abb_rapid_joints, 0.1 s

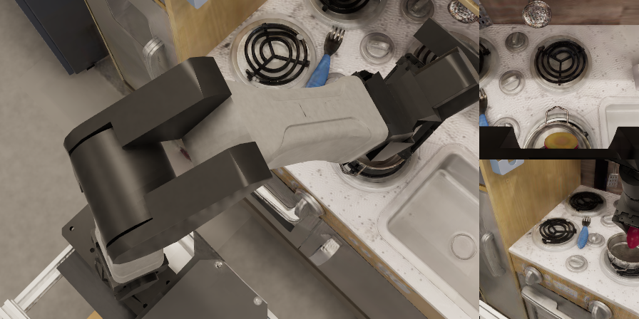R joints -20 102 57 -11 -12 -17, 377 -115 83, 59 0 -80, 0 -100 0, 33. Camera 61 -137 824, 18 17 -97, 70 -71 0
MoveAbsJ [-20.3,101.5,57.4,-11.2,-12.0,-16.7], vmax, fine, tool0;
g_MoveTo 33.3;

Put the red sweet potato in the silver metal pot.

MoveAbsJ [-19.9,103.0,55.3,-9.7,-11.5,-16.5], vmax, fine, tool0;
g_MoveTo 0.0;
